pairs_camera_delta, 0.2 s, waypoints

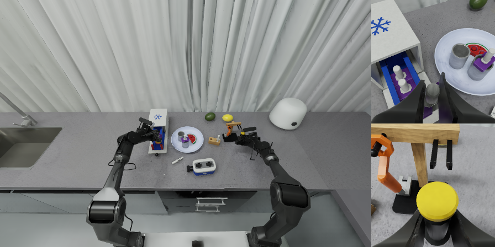R 349 88 908, -14 -18 97, 98 -15 11, 22. L -163 55 810, 34 -7 94, 88 37 -29, 13. Camera 822, -2 -68 -73

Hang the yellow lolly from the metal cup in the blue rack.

R: position x=+0 y=+0 z=+0 rotation rx=-0.4 ry=-0.3 rz=-0.1 grip=-22 | L: position x=-21 y=+35 z=+20 rotation rx=-2.0 ry=+2.7 rz=-1.3 grip=-13
